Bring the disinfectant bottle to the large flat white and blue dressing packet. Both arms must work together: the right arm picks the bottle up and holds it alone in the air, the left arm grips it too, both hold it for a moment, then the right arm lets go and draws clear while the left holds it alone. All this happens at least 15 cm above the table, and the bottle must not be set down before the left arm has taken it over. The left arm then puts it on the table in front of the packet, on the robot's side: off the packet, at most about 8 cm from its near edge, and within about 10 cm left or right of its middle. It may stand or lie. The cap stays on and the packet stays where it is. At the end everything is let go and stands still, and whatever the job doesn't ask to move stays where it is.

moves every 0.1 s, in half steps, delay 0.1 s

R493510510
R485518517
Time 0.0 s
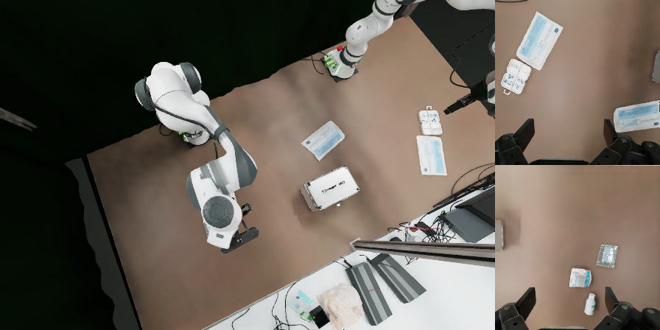C576 R483717250502600498411501454087e430669358 L709715361502600501412502453087e668669469

R466544542502504500500
R446564565502506500500
R423590594504508500500
R406606615504510500500
R399618629504510500500
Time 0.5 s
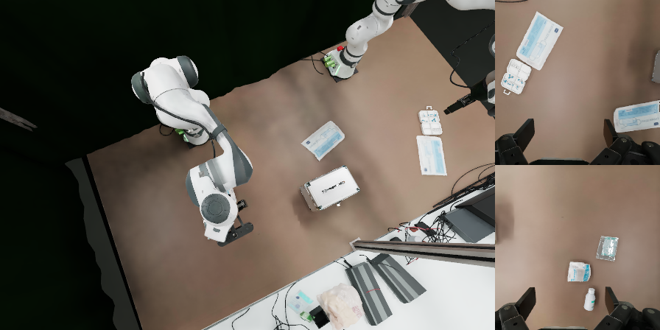C576 R477728257500600502410501456087e427667364 L709715361502600501412502453087e668669469

R396626635504510500500
R400632635502510500500
R403634631502510498500
R407636627502510500500
R409638621500510500500
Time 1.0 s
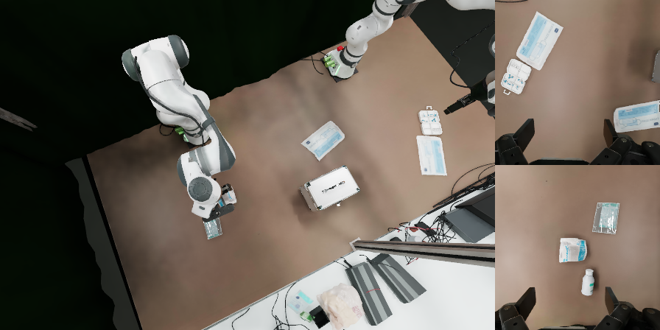C576 R460752278498600508408501461087e419665383 L709715361502600501412502453087e668669469

R414640613500508500500
R416642608500508500500
R420646600500508502500
R425650594500508502500
R433654582500508502500
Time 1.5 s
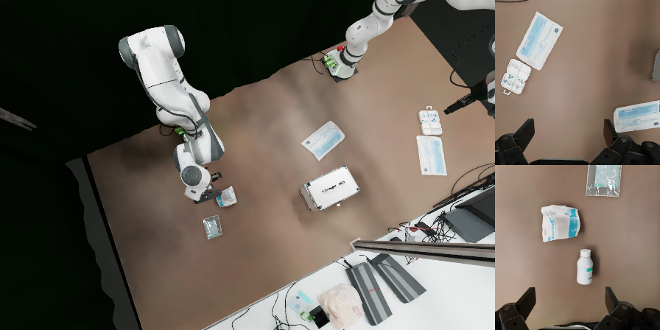C576 R446780298497599513405502468087e414666394 L709715361502600501412502453087e668669469

R440656573500508502500
R453640555
R464626540
R475594521
R482568507
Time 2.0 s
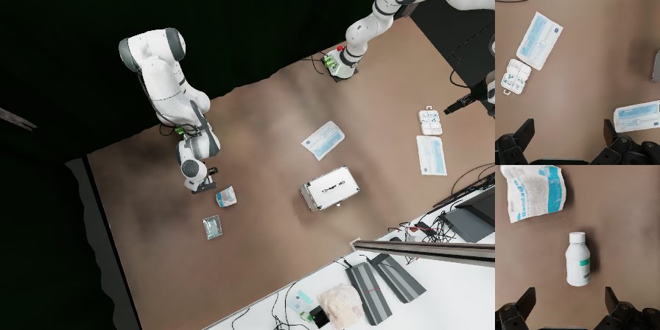C576 R439808311497599513404501472087e415666391 L709715361502600501412502453087e668669469

R486538497
R488518491
R488506491
R489500489
R489498489
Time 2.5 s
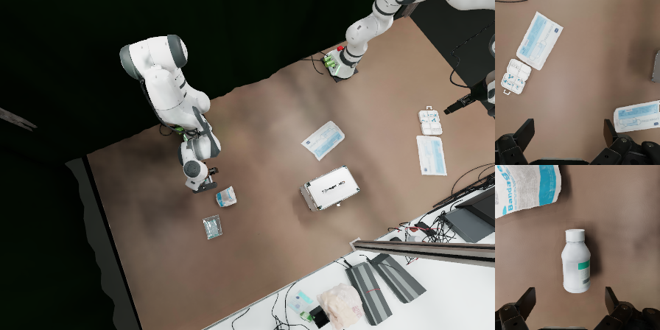C576 R438814312497599514404501472087e417665384 L709715361502600501412502453087e668669469

R489498489
R490498491
R494498494
R498498496
hold
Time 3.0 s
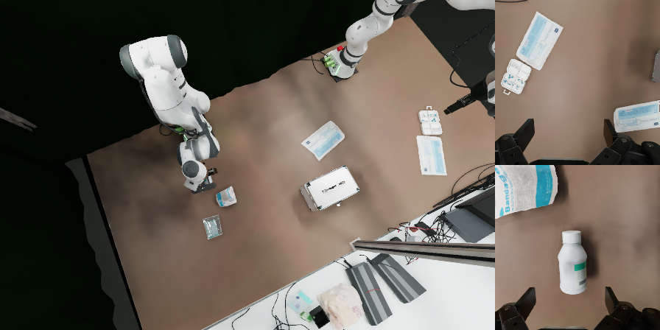C576 R436814311497599513404501472087e417665383 L709715361502600501412502453087e668669469

R500514502
R500528506
R497556510
R495580518502498502500
R495586520
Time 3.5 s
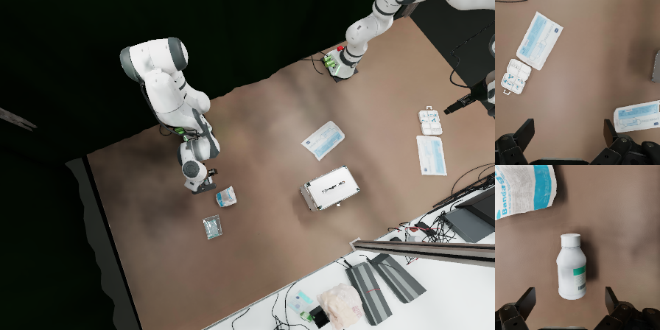C576 R436817311497599512404500471087e418665380 L709715361502600501412502453087e668669469

R497584522
R499564516
R501548512
R504528508
R506514504
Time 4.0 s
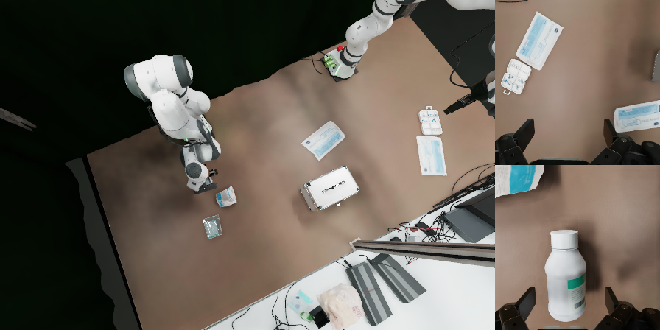C576 R435830313496599513405500470087e423666365 L709715361502600501412502453087e668669469

R508504502
R508502500
R508500502
R508500502
R508502502502502498460
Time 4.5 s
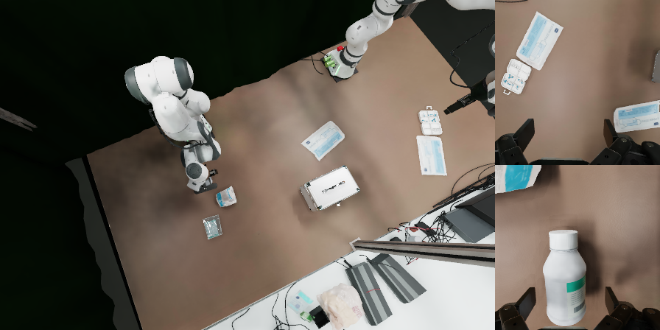C576 R435830313496599513404500470087e423667363 L709715361502600501412502453087e668669469

R506502502502502500460
R502502502500500500460
R500500502500500500460
R500500500500500500460
R498500500500500500460
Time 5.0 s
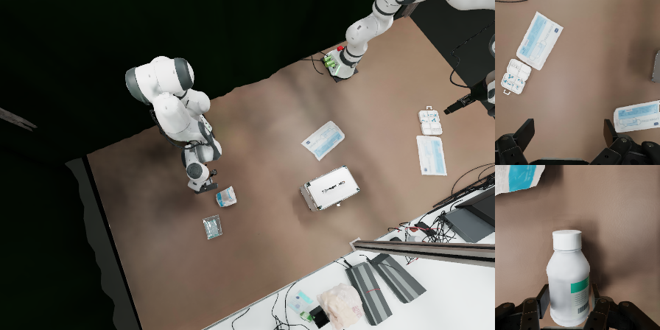C576 R436831313496599513404500471048e424667363 L709715361502600501412502453087e668669469

R498500500500500500460
R498500500500500500460
R498500500500500500460
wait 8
R502486500 L490502499500500502500
R502472498 L482504499498500504500
R512430495 L454508499497502512500
R523388491500496498490 L428514500495502518500
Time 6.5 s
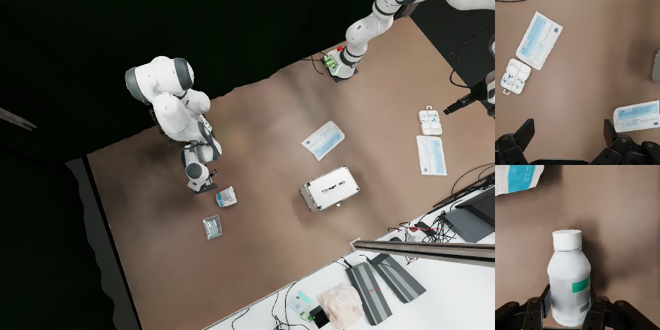C576 R436830313496599514404500471048e423667365 L708716361501600501411501453087e668669470

R548346493500482494490 L402518501493502524500
R572318498499468488490 L386520504491502526500
R600316511497454482490 L377520507488500527495
R619322523497446478490 L375522509488500529495
R636344536497442476490 L375522511488500529495
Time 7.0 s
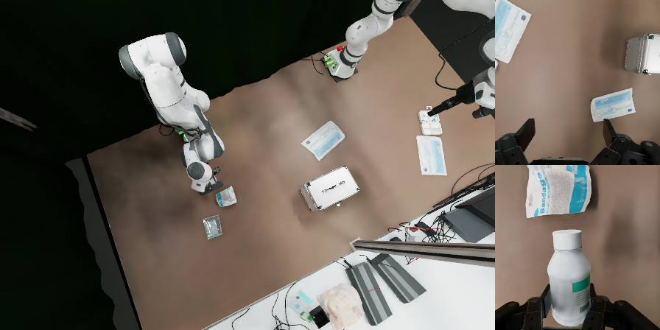C576 R447806311500599515411506455048e415665386 L691720359484599498411485456084e665668473

R644362540497440476490 L377524509488498529500
R654382545497438476490 L377526509486498527500
R658396547497438478490 L377528507486498527500
R664408547497438478490 L377528509486500527500
R666416549497438478490 L379528509486500527500
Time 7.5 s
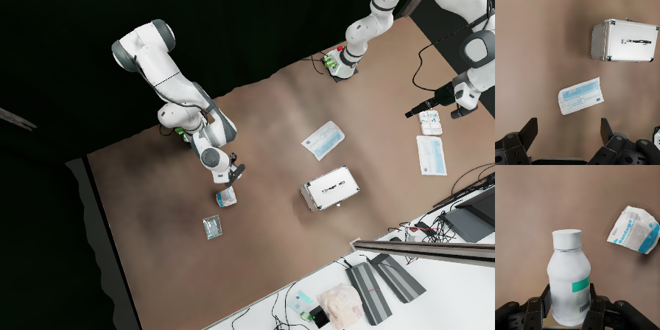C576 R479782318512598514440518422048e406668396 L666725359463593492417463459081e661666480

R670426549497438478490 L381528507486502529494
R672436548495438480490 L382528505486502529494
R678448548495438480490 L384530506484502529495
R682454544493438480490 L384532504484502527500
R688462542489440477490 L386532504484502527500
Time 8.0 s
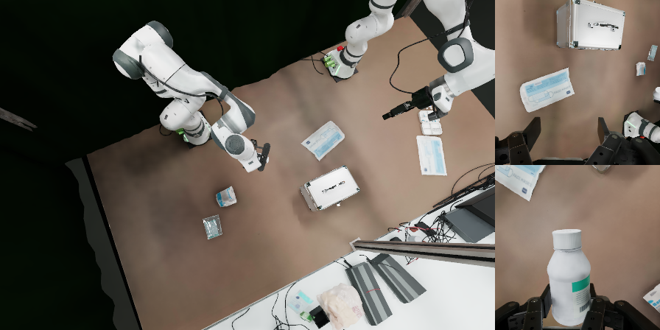C576 R507771327521597516475521405048e408667391 L645730358447584488425447462074e658665484

R692468541487440477490 L386532502484502527500
R694472543487440477490 L388534500484500527500
R696474545487440477490 L388534498484500527500
R700478547485442475490 L390538496484500527500
R702480549483442475490 L392538494484500527500
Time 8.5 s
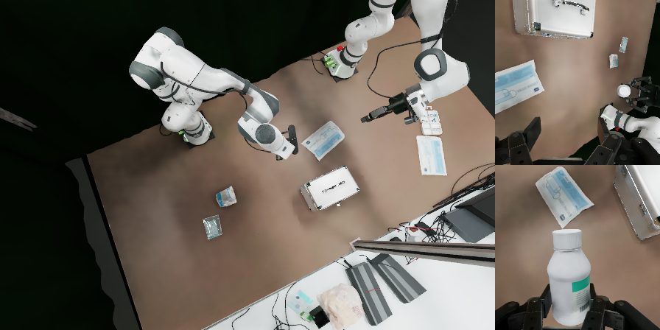C576 R540765336529594517516513402048e422665381 L623736357432571483436431467074e655665485

R692484549485450477490 L400540491484500527500
R684486548489458479490 L407542487485500525500
R658488541493472486490 L423540484487500521500
R636490534497482490490 L435536482489500517500
R603490522498490494490 L455526483491500512500
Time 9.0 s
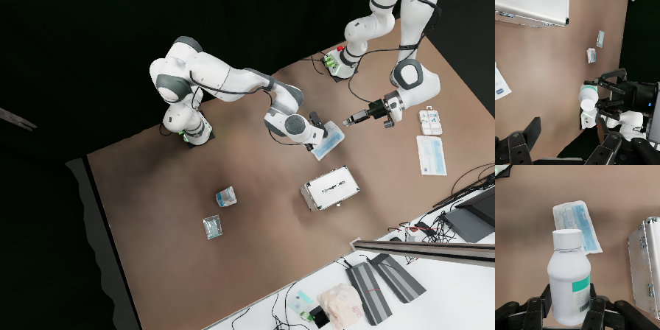C576 R571764346535592518544501410048e440668373 L605744356421557479449419472074e655665483

R575490512498494498490 L469516486492500508500
R548488505 L481508489494500506500
R530486504 L488502491494500504500
R518486505 L492500494
R512486507 L492498494
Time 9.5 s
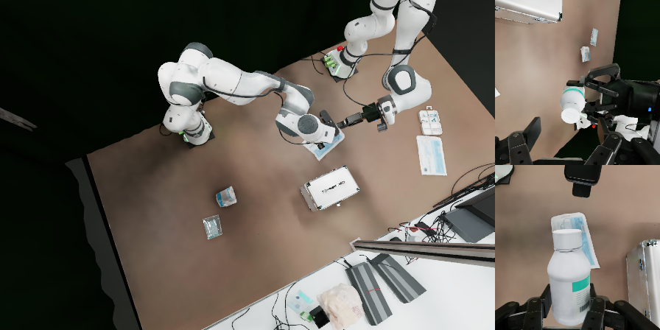C576 R581764347536591520547500412048e448671370 L601747355418553478453416474074e655666480

R508486508 L494498494
R508486508 L494498494
R506488508 L494500496
R502494504 L494502498
L496502500
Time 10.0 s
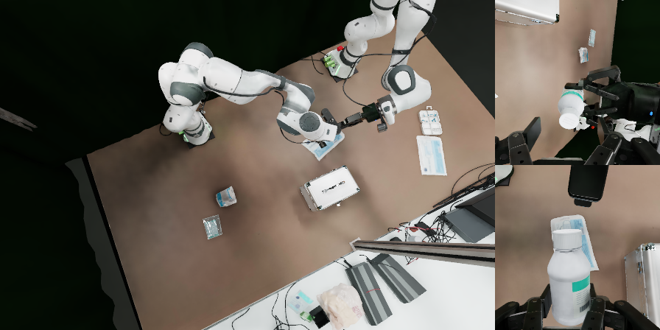C576 R583762348536591519547499412048e449671370 L600746354418552477453415476074e655666480

R496500498
R496502496
R498502496
hold
hold
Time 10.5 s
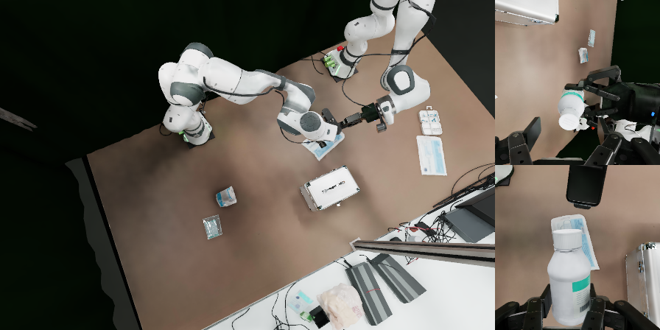C576 R582762348536592519547500412047e449671370 L600747354418552477453415476074e655666480

hold
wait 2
L492506498
L482512495
L462524492
L449536487
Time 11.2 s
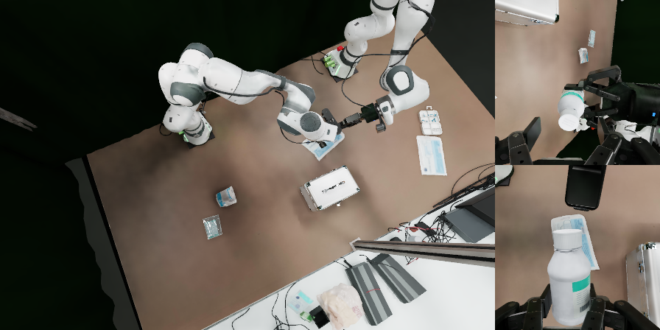C576 R582763348536591519547500412047e449671370 L599747354418552477453415476074e655666479

L439542485
L437544483
L445536479
L451528477
L465514476
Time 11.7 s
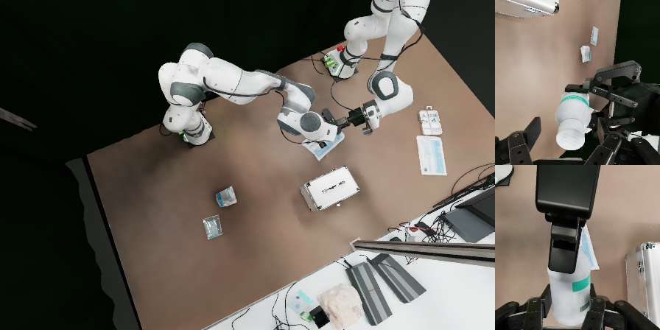C576 R582763348536591519547500412047e449671370 L588755353418553477453415475074e654667475

L475506477
L485498479
L491494481
L493492484
L493492484
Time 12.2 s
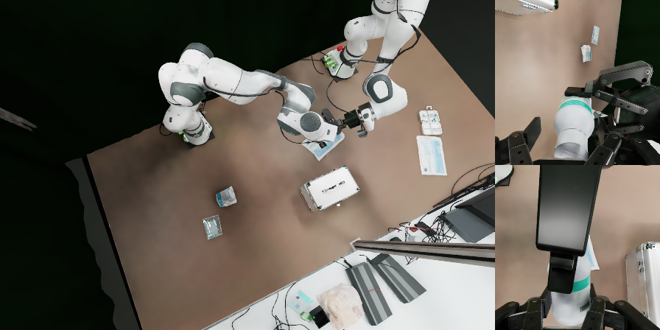C576 R582763348536591519547500412047e449671370 L585758352418553477453415475074e654668472

L493494488
L494498492
L496500496500500500460
L500500498500500500460
L500500500500500500460
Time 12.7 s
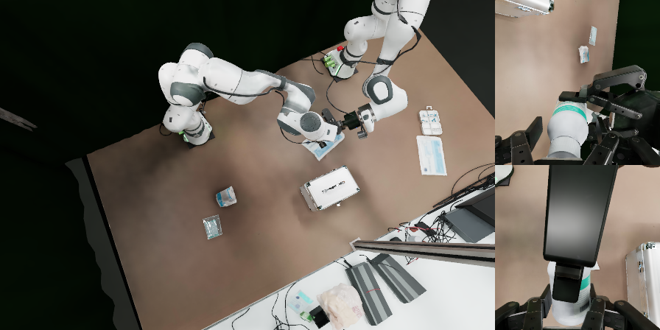C576 R582763348536591519547500412047e449671370 L584757350418552477453415476066e654668470

L502500502500500498460
L502498502500500500460
L500498504500500500460
L500498504500500500460
L500498504500500500460
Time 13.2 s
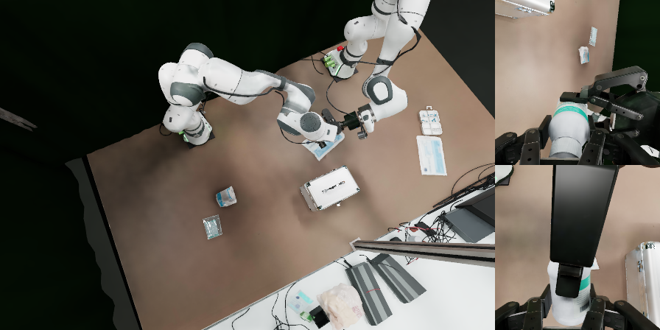C576 R582763348536592519547500412047e449671370 L584757350418552477453415476049e654669470

L500498504
L500498504
L500498504
L500498504
L500498504
L500498504
L500498504
L500498504
L500498504
L500498504
L500498504
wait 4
R500498500500502500539
R500498500500502500539
R494492496500502500539
